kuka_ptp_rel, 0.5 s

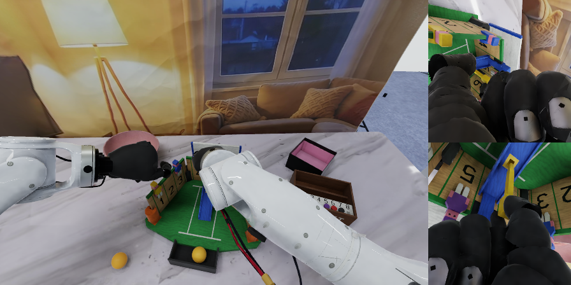R joints -53 -74 34 -90 -64 28 45, 523 21 149, 5 14 -99, -99 16 -3, 12, tips -49 -118 188, -40 -138 195, -50 -116 104, -25 -109 113, -14 -106 107. L joints 54 -28 -40 -104 91 -33 15, 481 152 223, 42 -12 -90, 37 -89 28, 29, tips -22 119 208, -9 146 209, -23 116 122, -2 109 119, 11 106 111. Camera 164 -9 619, 72 1 -69, 0 -100 -2

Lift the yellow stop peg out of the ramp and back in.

R: PTP_REL {A1 -0.76, A2 -0.14, A3 -0.18, A4 0.77, A5 -0.08, A6 -0.12, A7 -1.29}
R: GRIP(0.0)
L: GRIP(31.6)
